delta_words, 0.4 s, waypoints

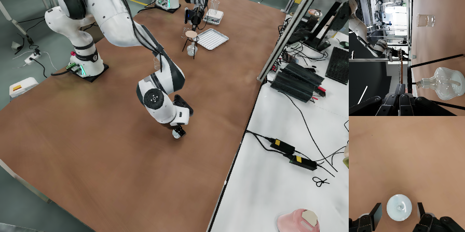R 73 785 477, 31 92 25, 61 1 -80, 60. L 186 726 1270, -21 7 -98, 1 100 7, 2. Camera 869, 6 82 58, 100 -7 0

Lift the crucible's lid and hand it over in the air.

R right 5 away 1 tipaway 1 tipright 2 close 1 L right 11 up 13 near 13 tipnear 3 ccw 1 close 2
